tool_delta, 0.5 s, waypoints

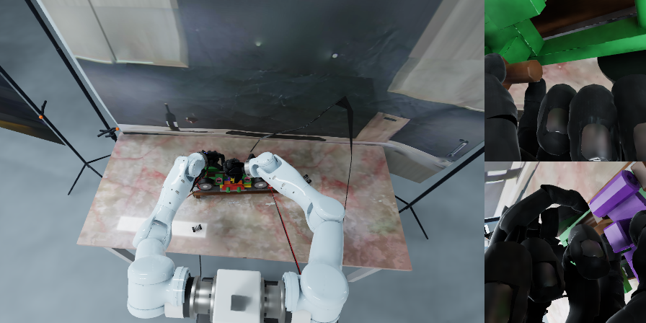R -47 1106 657, -4 86 50, 100 4 2, 11, tips -22 -130 201, -1 -151 184, -6 -127 125, 12 -123 117, 18 -112 91. L -101 1122 692, 68 72 -14, -7 26 96, 29, tips -11 128 210, 7 154 200, 4 121 123, 13 120 110, 29 119 94. Camera 1274, 0 84 54, 100 0 0

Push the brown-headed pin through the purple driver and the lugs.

R500499500500500500489t500500500i500500500m500500500 L500500500500500501471t508507496i504491493l500500500
